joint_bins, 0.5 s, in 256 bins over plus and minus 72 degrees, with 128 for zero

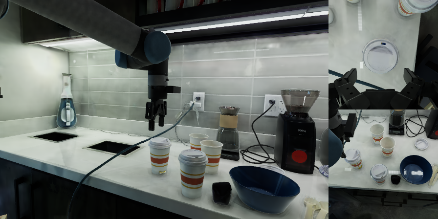R joints -179 -77 93 -106 -90 54, 565 142 178, 0 0 -100, -80 -60 0, 85. Camera 253 -410 308, 53 84 -10, 85 -53 3

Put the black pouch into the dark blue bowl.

113 130 125 129 128 103 233
